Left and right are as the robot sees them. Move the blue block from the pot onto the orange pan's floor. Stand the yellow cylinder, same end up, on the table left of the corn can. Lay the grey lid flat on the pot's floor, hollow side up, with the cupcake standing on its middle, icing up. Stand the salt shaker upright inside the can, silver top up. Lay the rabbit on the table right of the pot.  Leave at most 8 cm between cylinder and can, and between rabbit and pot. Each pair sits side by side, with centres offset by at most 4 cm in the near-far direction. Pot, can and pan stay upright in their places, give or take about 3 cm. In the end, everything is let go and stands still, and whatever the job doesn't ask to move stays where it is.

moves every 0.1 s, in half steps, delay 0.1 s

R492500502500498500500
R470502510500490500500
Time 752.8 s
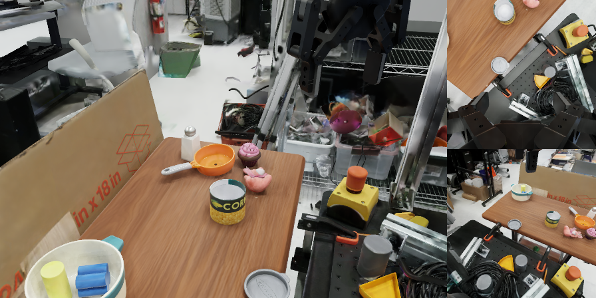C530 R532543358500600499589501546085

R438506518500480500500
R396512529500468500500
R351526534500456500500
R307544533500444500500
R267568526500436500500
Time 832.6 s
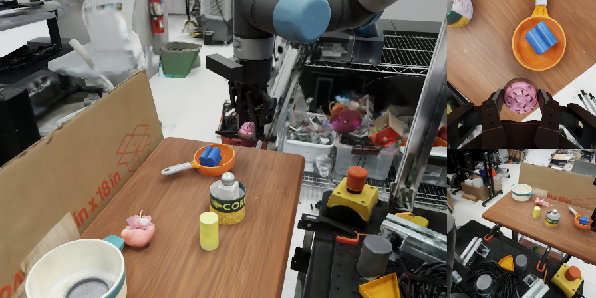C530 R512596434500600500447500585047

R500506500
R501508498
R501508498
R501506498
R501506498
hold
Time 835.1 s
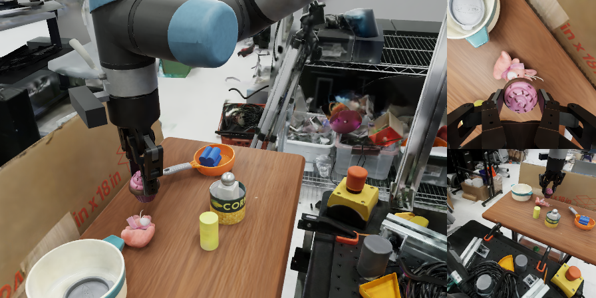C530 R463592377501600500447500585047

R420484303
R432484307
R452488347
R467490392
R478494431
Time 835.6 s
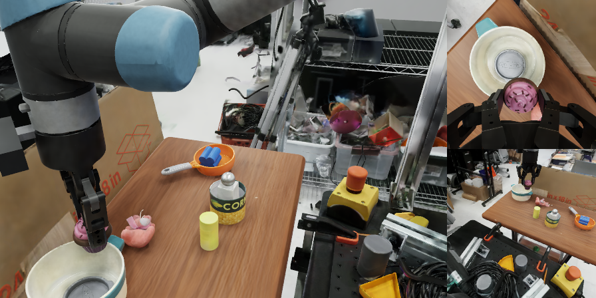C530 R453590350501600500447500585047

R488494462
R492496481
R493496491
R496496495
R497498498
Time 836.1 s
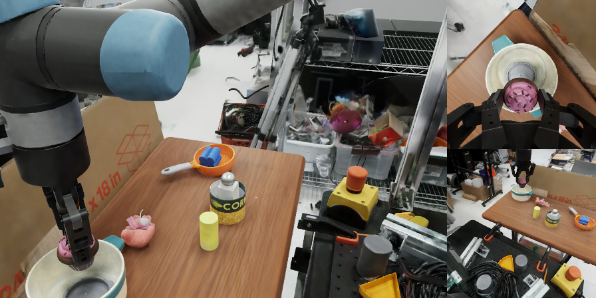C530 R451590344501600500447500585047

hold
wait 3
R499536502
R498604503
R501638503
R503624502
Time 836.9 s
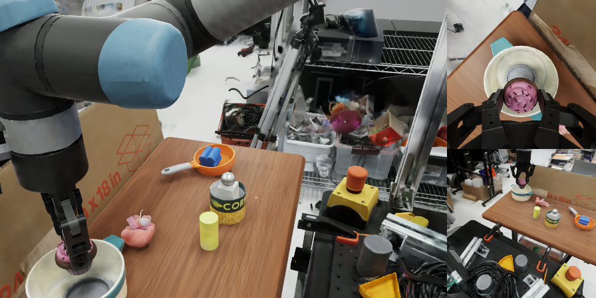C530 R450596344500600500447500585047

R504590500
R506552501
R504528500
R504514500
R504508500
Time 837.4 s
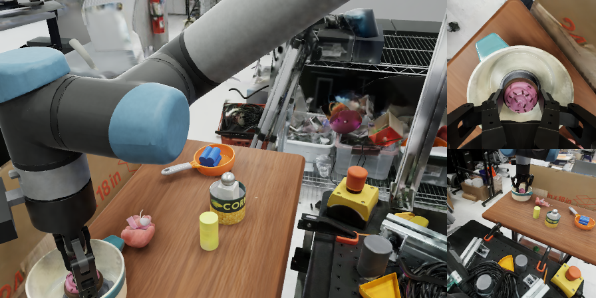C530 R450606344500600500447500585047

R504504500
R503502502
hold
hold
hold
R502498501500500500514
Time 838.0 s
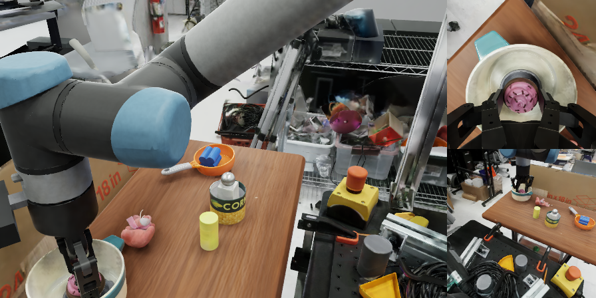C530 R450607344500600500447500585047

R502498501500500500510
R500498500500500500510
R500498500500500500510
R500498500500500500508
R499496502
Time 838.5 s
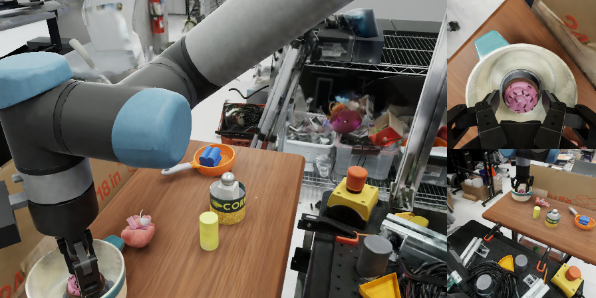C530 R451607344500600500447500585057

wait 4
R497496501
R497496501
hold
hold
R497456501
R497382501
R500342500
R503362499
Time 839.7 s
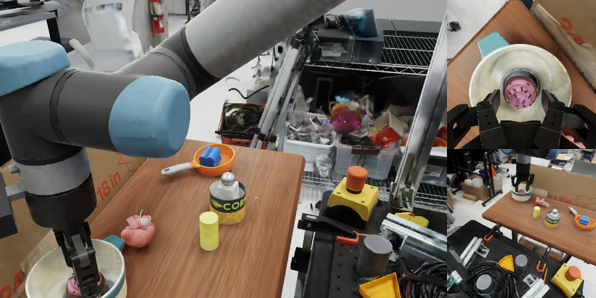C530 R450602344500600500447500585056

R503400499
R503442499
R503472499
R501488498
R501494498
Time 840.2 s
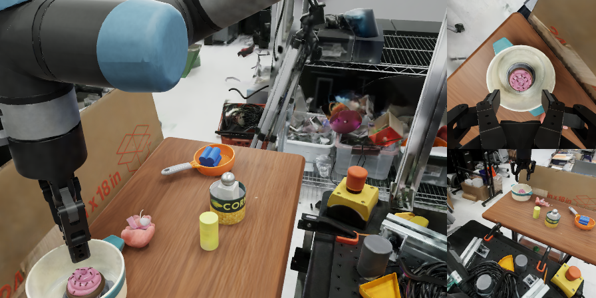C530 R450587344500600500447500585056

hold
hold
hold
hold
hold
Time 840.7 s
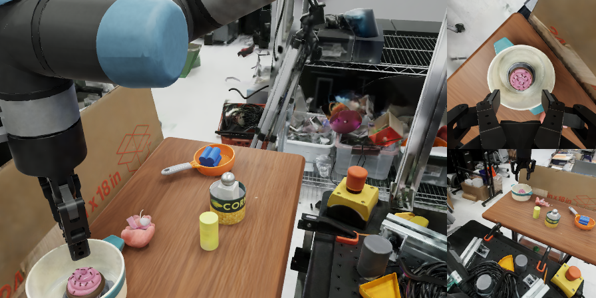C530 R451587344500600500447500585056

hold
hold
hold
hold
hold
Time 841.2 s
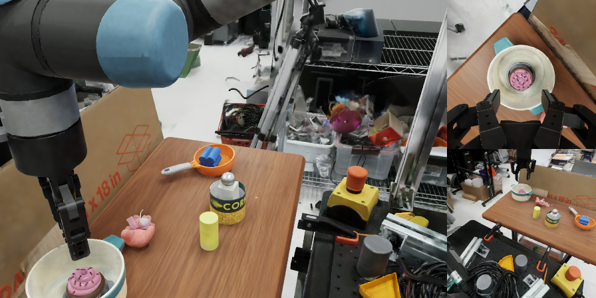C530 R451587344500600500447500585056

hold
hold
hold
hold
hold
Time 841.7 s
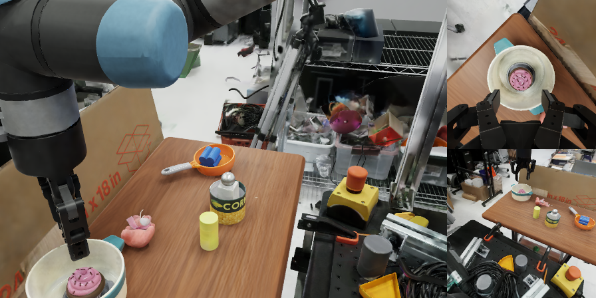C530 R450586344500600500447500585056

done
